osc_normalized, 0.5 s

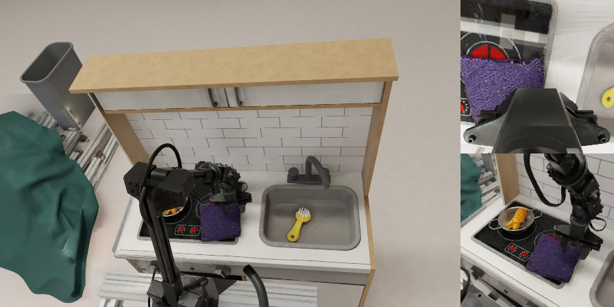R 270 -54 100, 3 0 -100, 16 -99 0, 35. Camera -196 -255 915, 60 22 -77, 15 -97 -17

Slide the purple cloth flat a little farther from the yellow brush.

[-0.002, 0.001, 0.000, 0.000, 0.000, 0.000, -0.27]
